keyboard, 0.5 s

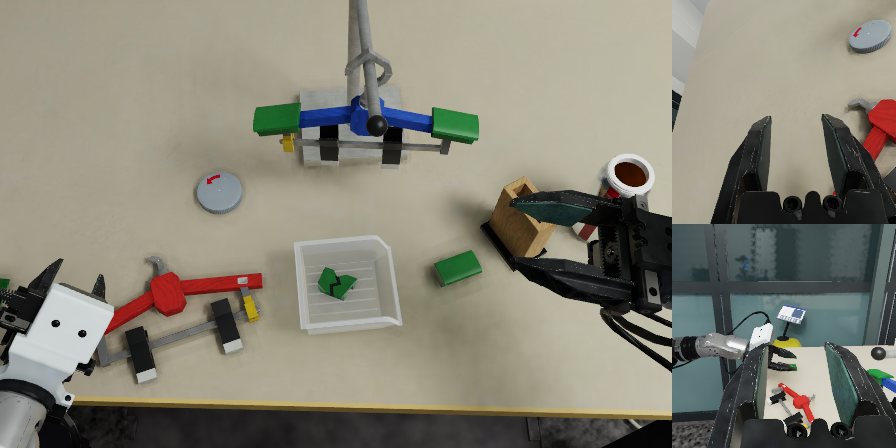R 123 387 195, -96 -27 8, 9 -2 100, 37. L -238 577 246, 9 27 96, 86 47 -21, 34. Camera 670, 0 89 46, 100 0 0

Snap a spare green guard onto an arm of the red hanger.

L> a52 f15 s19 k6 q4 l10
